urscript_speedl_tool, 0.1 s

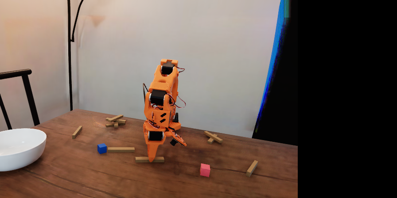R 26 258 422, -2 100 1, -14 -1 99, 12. Camera 275, 2 24 97, 100 -8 0

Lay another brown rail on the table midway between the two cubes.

speedl(in_tool([0.001, -0.006, 0.005, 0.00, 0.00, 0.00]), a=5)
rq_move(198)
